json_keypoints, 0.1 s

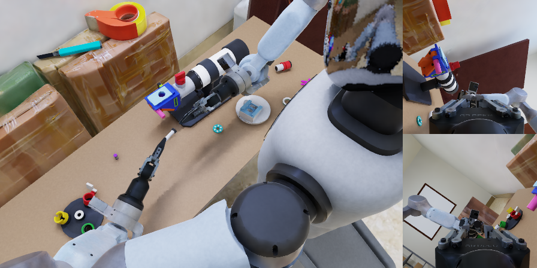R 364 36 660, 4 100 3, 57 1 -82, 27. L 360 118 653, 33 -93 13, -34 1 94, 10. Camera -15 357 1415, 36 -37 -86, -72 -70 0
{"right": {"points": [359.5, -84.3, 655.7, 350.4, 35.4, 679.1, 377.5, 35.7, 640.3]}, "left": {"points": [319.8, 230.3, 637.5, 354.9, 118.5, 667.1, 365.0, 118.2, 639.2]}}

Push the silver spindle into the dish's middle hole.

{"right": {"points": [358.5, -79.1, 654.1, 349.2, 40.4, 678.7, 376.4, 41.1, 639.6]}, "left": {"points": [318.2, 225.6, 638.9, 355.6, 114.3, 665.5, 362.3, 113.8, 646.7]}}
